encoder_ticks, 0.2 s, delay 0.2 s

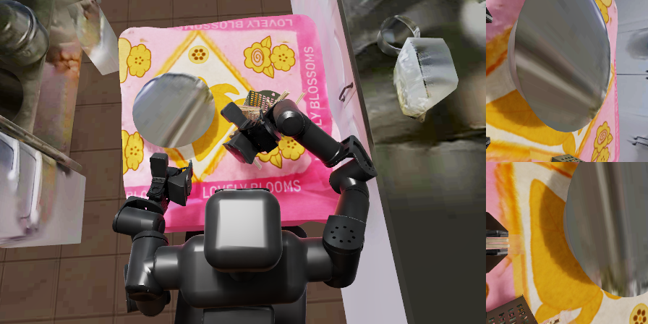R joints -49 -25 47 -104 -112 80 -59, 430 9 136, 36 39 -85, 74 -68 0, 10. L joints 24 11 12 -161 31 83 8, 365 220 120, 82 -13 -56, -15 -99 1, 105. Camera -4 -8 1244, 29 0 -96, -5 -100 -1
1495,1765,2578,859,776,2955,1375,10,2318,2177,2190,216,2396,2990,2142,105

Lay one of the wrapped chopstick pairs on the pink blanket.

1508,1799,2639,911,1000,2910,1559,0,2318,2177,2190,216,2396,2990,2142,105
